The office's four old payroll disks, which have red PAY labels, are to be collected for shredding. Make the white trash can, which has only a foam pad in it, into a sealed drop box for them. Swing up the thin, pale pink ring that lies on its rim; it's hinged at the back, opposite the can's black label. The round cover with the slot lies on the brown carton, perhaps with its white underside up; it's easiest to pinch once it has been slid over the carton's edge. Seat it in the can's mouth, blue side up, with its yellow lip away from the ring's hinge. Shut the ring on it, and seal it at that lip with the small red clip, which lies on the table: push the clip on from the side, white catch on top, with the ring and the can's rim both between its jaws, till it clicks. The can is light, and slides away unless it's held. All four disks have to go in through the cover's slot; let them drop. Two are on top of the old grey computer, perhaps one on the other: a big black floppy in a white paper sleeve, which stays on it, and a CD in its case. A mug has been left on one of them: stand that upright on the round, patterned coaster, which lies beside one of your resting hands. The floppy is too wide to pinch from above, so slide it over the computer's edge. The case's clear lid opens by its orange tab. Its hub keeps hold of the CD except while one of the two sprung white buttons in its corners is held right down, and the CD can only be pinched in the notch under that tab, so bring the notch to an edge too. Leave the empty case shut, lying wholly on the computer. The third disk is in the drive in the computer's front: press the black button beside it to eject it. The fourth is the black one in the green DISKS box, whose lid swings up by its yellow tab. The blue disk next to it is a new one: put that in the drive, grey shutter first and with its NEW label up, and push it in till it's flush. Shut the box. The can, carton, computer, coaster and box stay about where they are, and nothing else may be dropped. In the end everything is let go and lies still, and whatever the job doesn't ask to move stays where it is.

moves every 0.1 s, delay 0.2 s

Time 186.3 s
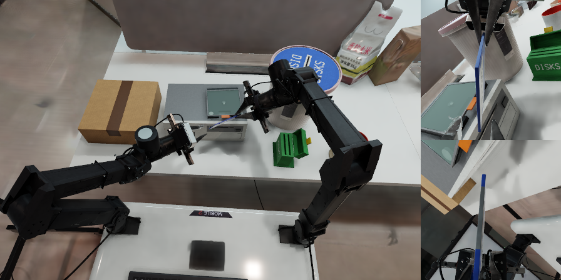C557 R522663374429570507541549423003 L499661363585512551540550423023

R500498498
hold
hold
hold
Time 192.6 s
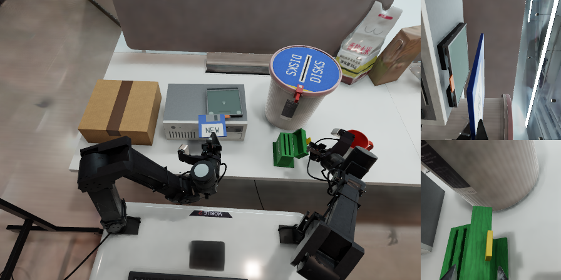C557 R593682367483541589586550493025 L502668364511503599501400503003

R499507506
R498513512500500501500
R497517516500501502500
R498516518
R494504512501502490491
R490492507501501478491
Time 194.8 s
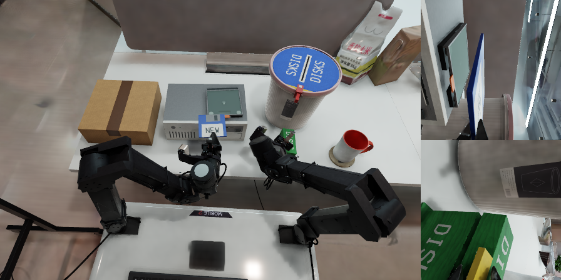C557 R568691376543544579540413527017 L502668364511503599501400503003

R501506498495500488500
R501505498496499495500
R501505498496499498500
R500505498497499499500
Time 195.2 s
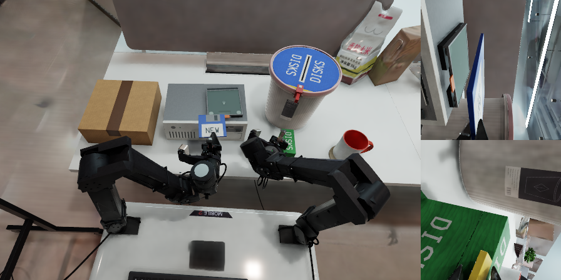C557 R568692377552539576523408531017 L502668364511503599501400503003

R500505497497499499500
R500505498497499499500
R500505498497499499500
R500504498
R500504498
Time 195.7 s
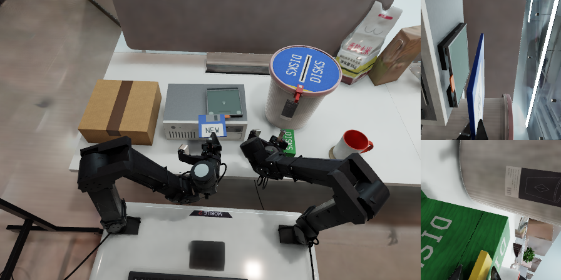C557 R568692377552539576522408532017 L502668364511503599501400503003

R501504498
R501504498
R499500496498499500507
R498496494498499500507
R495494482
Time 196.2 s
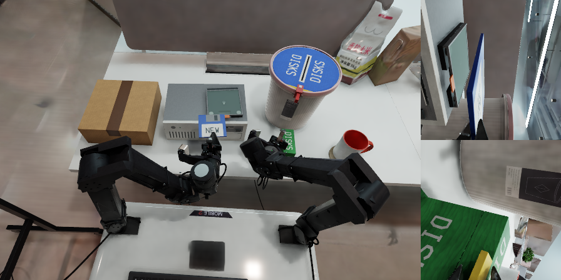C557 R568692376552539576522408533018 L502668364511503599501400503003

R491490474
R492485482501497510500 L506511500500501500497
R495480494500493520500 L512523500500503500497
R492474506499489528500 L519534500500505499497
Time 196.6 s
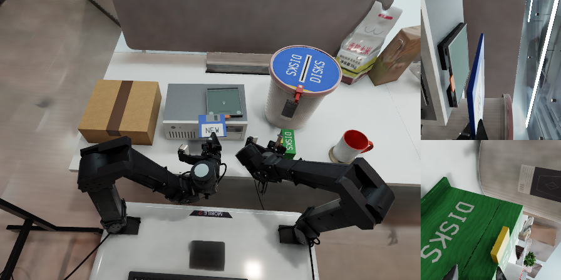C557 R564693369548546575522411540024 L502669364511503599502400503003

R489475511497486529500 L524539501500506498497
R488474513496484529500 L518536501501504498497
R487472514496483529500 L510530500501502497497
R487472513497483528500 L503518503501500497497
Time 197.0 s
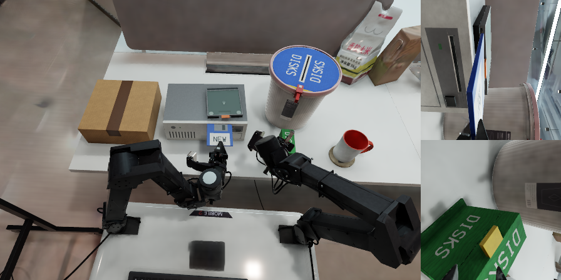C557 R561687369517563576545426550024 L509684364517504599505400504003

R487471512497484528500 L501511505
R489471511497484528500 L500503509
R490471510497484529500 L500500510
R492472505497483529500 L500498507
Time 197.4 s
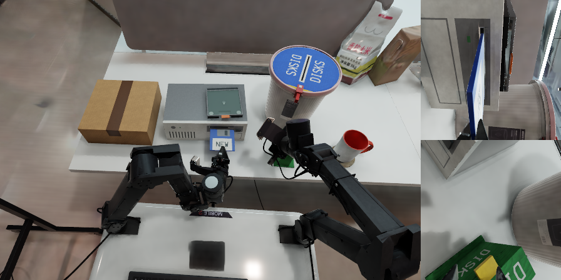C557 R555680372477569569558453566024 L511692366518504598503400503003

R494472501497483529500 L501499502
R501471489498484527500
R508471478498484526500
R509476478499487520500
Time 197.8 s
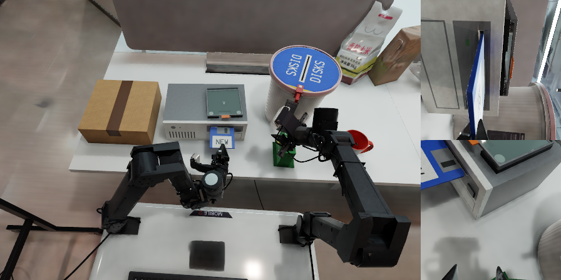C557 R553672371439557555557483580024 L511692368518503598502400503003

R507483482500490514500
R504489491502495505500
R502493497504498500500
R501495502504499498500
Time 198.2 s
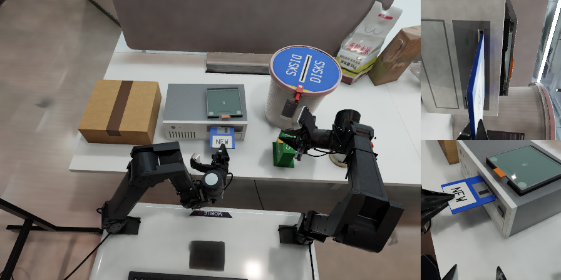C557 R555664364419540543548502588024 L511692368518503598502400503003

R502496503504500498500
R502496503504500498500
R502496503504500498500
R502497503503500499500
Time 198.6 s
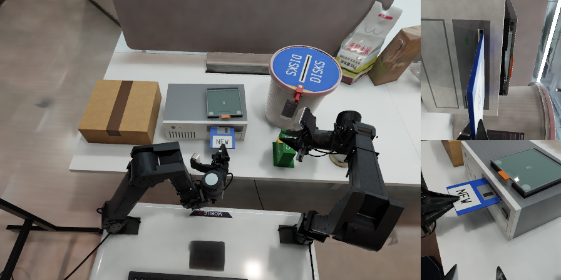C557 R555664363418539542547502588024 L511692368518503598502400503003

R501498502
hold
hold
hold
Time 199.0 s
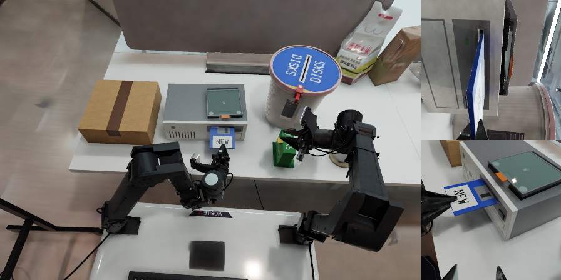C557 R555663363419539543547499588024 L511692368518503598502400503003

hold
L498501500
L497501500
L498501503
L499500506501498499497
L500500507
